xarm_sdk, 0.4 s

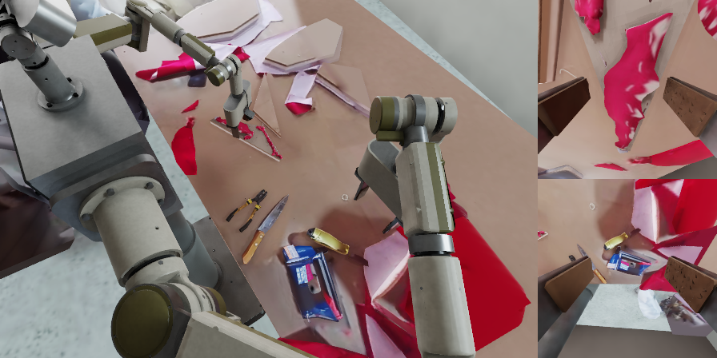R 423 -368 357, -2 0 -100, 0 -100 0, 84. L 410 234 35, 0 1 -100, -81 -59 -1, 84. Camera 78 -486 983, 27 42 -86, 84 -54 0
right.set_servo_cartesian([423.3, -368.0, 357.0, 179.9, 1.0, 0.0])
right.set_gripper_position(850)
left.set_servo_cartesian([410.0, 234.1, 34.6, -179.6, 0.3, -54.0])
left.set_gripper_position(850)

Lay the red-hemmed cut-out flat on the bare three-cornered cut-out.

left.set_servo_cartesian([409.2, 234.3, 16.6, -179.6, 0.3, -53.9])
left.set_gripper_position(784)
